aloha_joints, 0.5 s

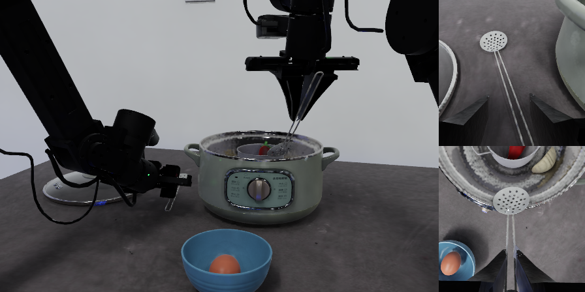R joints 32 124 141 -94 2 2, 380 -79 214, 16 10 -98, 50 -87 -1, 9. L joints -19 108 46 36 -17 -8, 464 187 42, 87 -2 -49, -3 -100 0, 39. Camera -201 -127 306, 93 27 -24, 28 -96 0
[-0.327, 1.890, 0.803, 0.622, -0.294, -0.136, 0.43, 0.566, 2.156, 2.456, -1.642, 0.031, 0.029, 0.10]

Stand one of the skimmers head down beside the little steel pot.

[-0.318, 2.017, 0.840, 0.726, -0.258, -0.111, 0.43, 0.563, 2.225, 2.422, -1.552, 0.032, 0.026, 0.00]
